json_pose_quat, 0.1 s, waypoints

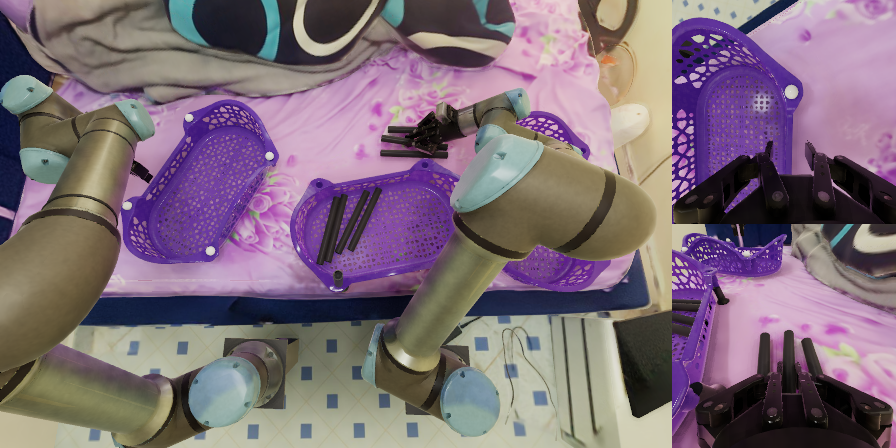R 668 -182 23, 8 70 -71, 99 -11 0, 19. L 494 565 119, -6 -11 -99, 42 90 -13, 50. Camera 149 14 933, 26 2 -96, 3 -100 -1
{"right": {"position": [0.668, -0.182, 0.023], "rotation": [0.256, -0.688, -0.616, -0.284], "gripper": 0.019}, "left": {"position": [0.494, 0.565, 0.119], "rotation": [0.017, -0.216, -0.974, 0.061], "gripper": 0.050}}

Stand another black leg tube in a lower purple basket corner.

{"right": {"position": [0.664, -0.187, 0.037], "rotation": [0.257, -0.687, -0.618, -0.283], "gripper": 0.000}, "left": {"position": [0.494, 0.566, 0.118], "rotation": [0.018, -0.215, -0.975, 0.061]}}
